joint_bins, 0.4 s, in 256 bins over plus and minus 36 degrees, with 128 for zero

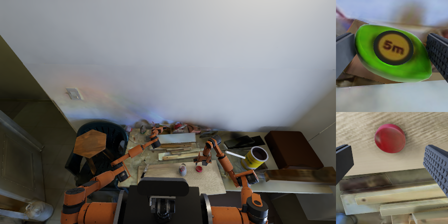R joints 143 -68 -124 -91 49 122 -141, 409 -281 123, 0 -1 -100, 1 100 -1, 71. L joints -126 -100 147 -62 14 59 -67, 750 71 152, 73 -11 -67, -2 -99 14, 68. Camera -80 -14 1319, 66 1 -75, 3 -100 1

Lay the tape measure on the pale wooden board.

128 128 128 128 128 128 128 255 175 138 134 67 158 144 145 202
